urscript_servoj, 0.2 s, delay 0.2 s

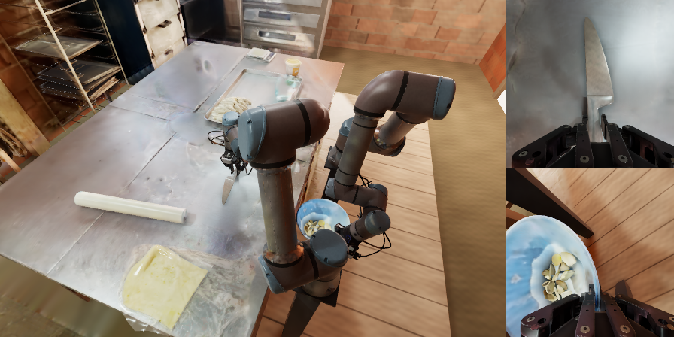R joints 180 -58 132 -154 -104 36, -67 74 -112, 25 -17 -95, -79 53 -31, 6. L joints 41 -65 109 -133 -90 38, 468 -27 25, 0 0 -100, 100 5 0, 25. Camera 77 727 949, 25 -63 -73, -93 -37 0
servoj([3.1388, -1.0108, 2.3053, -2.6836, -1.8212, 0.6263]) # right
rq_move(238) # right
servoj([0.7114, -1.1337, 1.8990, -2.3278, -1.5656, 0.6709]) # left
rq_move(182) # left

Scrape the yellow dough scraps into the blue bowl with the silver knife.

servoj([3.1987, -1.2699, 2.2576, -2.3625, -1.8078, 0.6866]) # right
rq_move(255) # right
servoj([0.7094, -1.1473, 1.8966, -2.3125, -1.5645, 0.6690]) # left
rq_move(109) # left
